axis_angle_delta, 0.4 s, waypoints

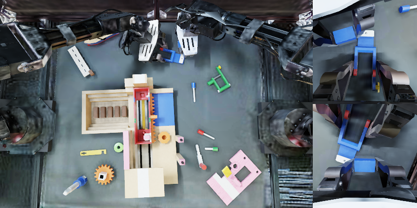R 308 -94 29, -1 0 -100, 99 13 -1, 40. L 280 -27 13, -11 -49 -87, -98 21 1, 45. Camera 0 1 699, 12 0 -99, 1 -100 0

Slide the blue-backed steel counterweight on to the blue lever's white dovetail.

right position: -1.0 0.3 -0.1; rotation: 0.03 0.03 1.00 0.2; gripper: 0.0
left rotation: -0.21 -0.11 -0.97 0.1; gripper: 0.0
